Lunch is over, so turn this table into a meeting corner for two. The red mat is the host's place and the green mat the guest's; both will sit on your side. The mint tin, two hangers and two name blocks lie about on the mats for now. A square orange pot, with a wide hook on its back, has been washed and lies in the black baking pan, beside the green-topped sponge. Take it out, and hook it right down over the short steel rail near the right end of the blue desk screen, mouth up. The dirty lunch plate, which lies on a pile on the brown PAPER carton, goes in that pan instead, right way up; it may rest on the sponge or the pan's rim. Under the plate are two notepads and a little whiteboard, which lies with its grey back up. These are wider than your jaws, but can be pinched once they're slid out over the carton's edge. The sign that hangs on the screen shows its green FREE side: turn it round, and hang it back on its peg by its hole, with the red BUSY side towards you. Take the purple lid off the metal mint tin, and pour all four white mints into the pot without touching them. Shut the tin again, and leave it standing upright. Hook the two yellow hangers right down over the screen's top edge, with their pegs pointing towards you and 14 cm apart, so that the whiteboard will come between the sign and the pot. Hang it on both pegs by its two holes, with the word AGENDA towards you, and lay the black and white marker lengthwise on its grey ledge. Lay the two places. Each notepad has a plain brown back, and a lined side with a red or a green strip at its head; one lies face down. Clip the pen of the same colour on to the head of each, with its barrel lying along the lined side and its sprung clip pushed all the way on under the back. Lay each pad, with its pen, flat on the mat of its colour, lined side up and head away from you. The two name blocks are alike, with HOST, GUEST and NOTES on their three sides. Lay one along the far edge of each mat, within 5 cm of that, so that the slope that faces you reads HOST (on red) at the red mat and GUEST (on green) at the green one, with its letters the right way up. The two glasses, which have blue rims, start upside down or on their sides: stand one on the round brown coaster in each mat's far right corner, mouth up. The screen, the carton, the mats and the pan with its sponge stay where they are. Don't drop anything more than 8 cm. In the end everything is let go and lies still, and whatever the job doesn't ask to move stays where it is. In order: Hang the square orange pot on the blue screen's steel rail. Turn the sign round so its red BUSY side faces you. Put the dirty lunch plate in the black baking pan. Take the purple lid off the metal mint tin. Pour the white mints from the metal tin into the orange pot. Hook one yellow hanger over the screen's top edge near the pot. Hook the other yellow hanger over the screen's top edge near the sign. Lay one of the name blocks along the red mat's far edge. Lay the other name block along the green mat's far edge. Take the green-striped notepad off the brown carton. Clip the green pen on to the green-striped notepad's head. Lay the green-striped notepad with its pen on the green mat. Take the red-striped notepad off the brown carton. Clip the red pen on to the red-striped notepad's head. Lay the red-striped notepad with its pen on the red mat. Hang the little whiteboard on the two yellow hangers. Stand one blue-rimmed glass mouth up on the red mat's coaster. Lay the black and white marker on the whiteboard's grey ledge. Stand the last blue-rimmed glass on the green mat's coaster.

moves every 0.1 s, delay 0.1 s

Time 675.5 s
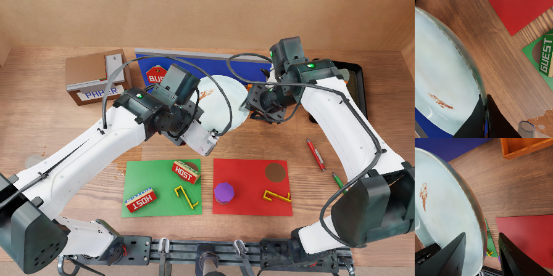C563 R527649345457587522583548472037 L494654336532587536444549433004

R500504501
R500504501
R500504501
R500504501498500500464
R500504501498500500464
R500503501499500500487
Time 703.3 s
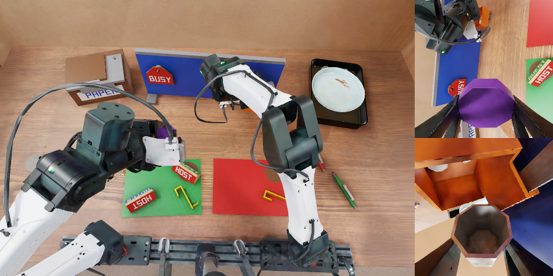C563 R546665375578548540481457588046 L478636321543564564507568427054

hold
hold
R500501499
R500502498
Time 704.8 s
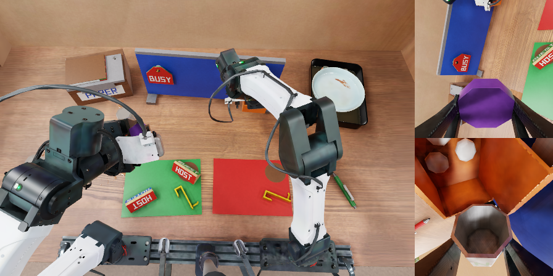C563 R554667373561570538504449586046 L457630319523563574529568433054

R497499490503502557490 L427486489502466501490
R491499489503501559490 L428487488501466501490
R469488472502498549490 L430489490500469501490
R449475456501495540490 L431492492498471500490
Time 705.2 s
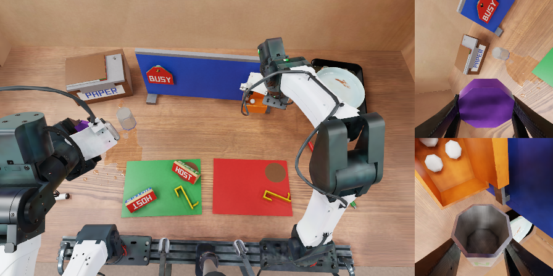C563 R558668370525589539535454582046 L429625316487562577555570454054

R424472461504495533490 L431493494498472500490
R411475474506497531490 L431492495499473500490
R408492481503500528490 L430490491500471500490
R413505482500502526490 L428487488501468501490
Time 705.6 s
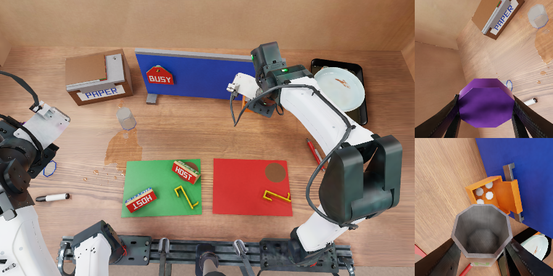C563 R533662362500589545541459581046 L404622314460564565568569475054

R416507481499503525490 L441491490501474501490
R418510480497504523490 L453495491500478500490
R417503484499504523490 L473497493500486500490
R415493491503505524490 L485497496501491501490
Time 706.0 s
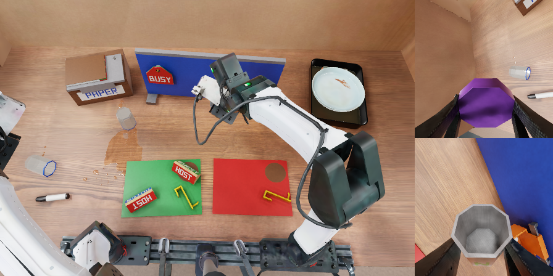C563 R505665358483585549549464579046 L388621313447566554574567490054

R415491492503505525490 L493496497502495502490
R416491492503505525490 L495495497502496502490
R418494491502505524490 L496496497501496502490
R419497490501504523490 L496496498501497502490
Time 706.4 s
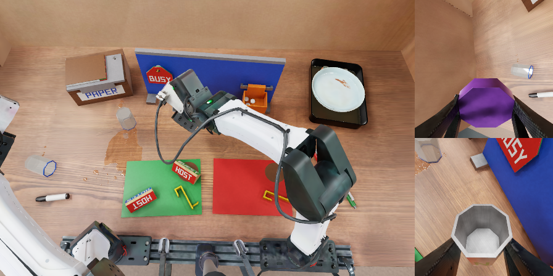C563 R478667355466577554557471577046 L387621312446565553574567492054

R419498490501504523490 L497497498501497502490
R419498490501504522490 L499498499
R420499490501504522490
R420499490502503522490
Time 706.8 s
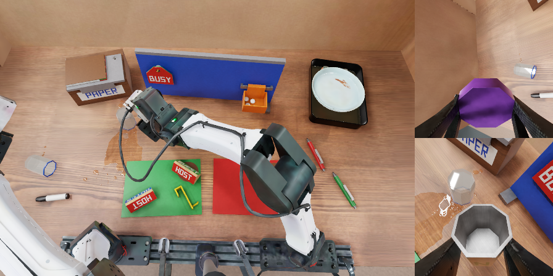C563 R451672352454568557563481575046 L386620312443564552573568495054

R421501490502503522490
R421502490501503522490
R422504490501503521490
R422504490501502521490
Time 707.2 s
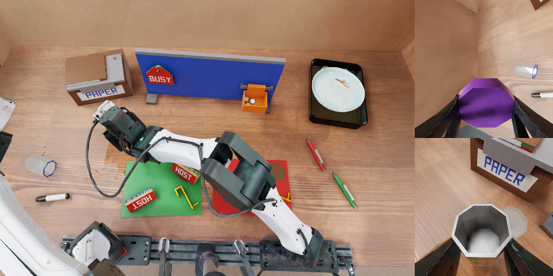C563 R425679349443556560568490573046 L385620311443564552573569495054

R433507492502502519490
R444510494502502517490
R467511499501502512490 L500502501
R483510502500501509490 L500502501
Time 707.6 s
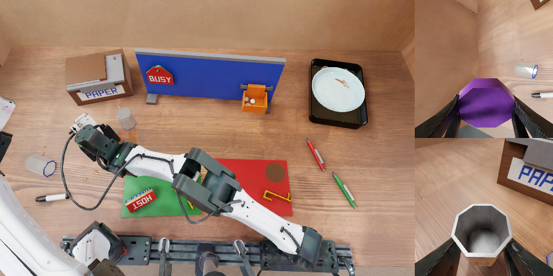C563 R406689346437547562569497572046 L385620311443564552572569495054

R492502504500500507490 L500502500
R492495504501500506490 L500502500
R494494503500499504490 L503506499499501499490
R495495503500499503490 L505510499498502498490
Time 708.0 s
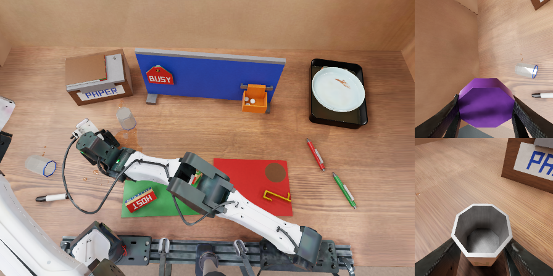C563 R406693346437546563571499571046 L385620311443564552572569495054

R495495502500499503490 L505510499498502498490
R495495502500499503490 L503508500
R495495502500499503490 L503506500
R495495502500499503490 L503505500
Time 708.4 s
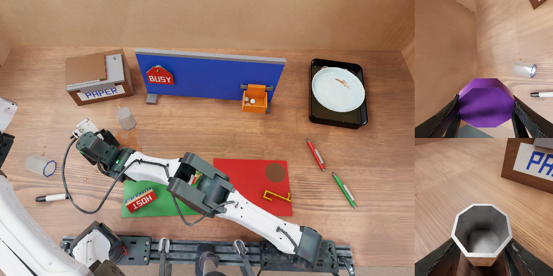C563 R406693346437546563571499571046 L386621311443564552573568495054

R495495502500499503490 L503505500
R496495501499499503490 L503505500
R497495501 L502505500
R497495501 L502503501
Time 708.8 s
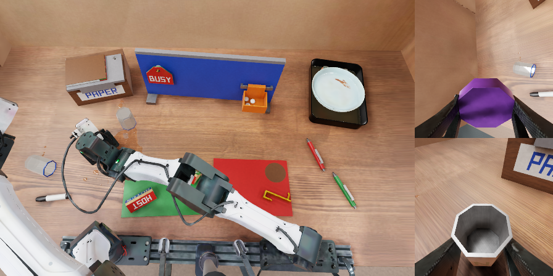C563 R405693347437545563571500570046 L386622311444565552573568494054

R498495500 L502502501
R498496499 L501501500
R498496499
R499497500
